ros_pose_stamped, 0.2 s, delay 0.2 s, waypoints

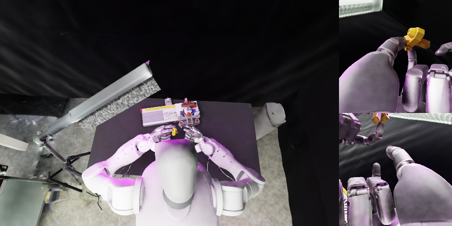R 393 -48 180, 2 80 60, -61 -46 64, 30, tips -45 -76 198, -44 -115 199, -26 -79 97, -5 -80 91, 14 -85 82. L 366 16 248, -9 -78 62, 51 -57 -65, 12, tips -39 91 189, -39 113 191, -22 83 95, -3 85 90, 15 90 78. Camera 7 29 1301, 40 1 -91, 1 -100 -1
right_pose: {position: {x: 0.3932, y: -0.0479, z: 0.1802}, orientation: {x: -0.134, y: 0.427, z: 0.845, w: 0.294}}
right_gripper: {position: 0.0303}
right_thumb: {thumb_x: -0.0449, thumb_y: -0.0758, thumb_z: 0.1981}
right_index: {index_x: -0.0435, index_y: -0.1148, index_z: 0.1985}
right_middle: {middle_x: -0.0255, middle_y: -0.0787, middle_z: 0.0970}
right_ring: {ring_x: -0.0045, ring_y: -0.0804, ring_z: 0.0908}
right_little: {little_x: 0.0140, little_y: -0.0847, little_z: 0.0818}
left_pose: {position: {x: 0.3660, y: 0.0163, z: 0.2480}, orientation: {x: 0.155, y: 0.408, z: -0.873, w: 0.218}}
left_gripper: {position: 0.0123}
left_thumb: {thumb_x: -0.0387, thumb_y: 0.0911, thumb_z: 0.1893}
left_index: {index_x: -0.0395, index_y: 0.1130, index_z: 0.1908}
left_middle: {middle_x: -0.0222, middle_y: 0.0832, middle_z: 0.0954}
left_ring: {ring_x: -0.0031, ring_y: 0.0850, ring_z: 0.0897}
left_little: {little_x: 0.0154, little_y: 0.0899, little_z: 0.0781}

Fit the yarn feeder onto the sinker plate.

right_pose: {position: {x: 0.3748, y: -0.0489, z: 0.1886}, orientation: {x: -0.035, y: 0.381, z: 0.884, w: 0.269}}
right_gripper: {position: 0.0316}
right_thumb: {thumb_x: -0.0449, thumb_y: -0.0759, thumb_z: 0.1981}
right_index: {index_x: -0.0433, index_y: -0.1142, index_z: 0.1984}
left_pose: {position: {x: 0.3658, y: 0.0153, z: 0.2484}, orientation: {x: 0.155, y: 0.410, z: -0.872, w: 0.216}}
left_gripper: {position: 0.0000}
left_thumb: {thumb_x: -0.0387, thumb_y: 0.0910, thumb_z: 0.1893}
left_index: {index_x: -0.0394, index_y: 0.1128, index_z: 0.1907}
left_middle: {middle_x: -0.0222, middle_y: 0.0833, middle_z: 0.0953}
